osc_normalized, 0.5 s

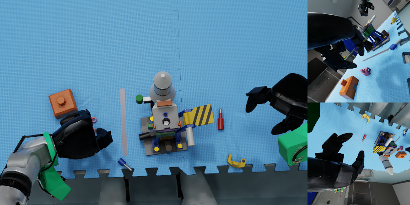R 285 -210 188, -15 34 -93, 67 73 16, 54, tips -5 50 136, -7 113 134, -43 38 56. L 314 160 75, 64 -11 -76, 15 99 -2, 31, tips 10 -68 133, 8 -103 135, -37 -38 67. Camera 79 29 1040, 29 -2 -96, -7 -100 0

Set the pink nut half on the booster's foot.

[0.000, 0.000, 0.000, 0.000, 0.000, 0.000, -0.15, 0.000, 0.000, 0.000, 0.000, 0.000, 0.000, 0.000, 0.000, 0.000, 0.044, 0.041, -0.066, 0.006, 0.008, 0.012, 0.47, 0.000, 0.000, 0.000, 0.000, 0.000, 0.000, 0.000, 0.000, 0.000]
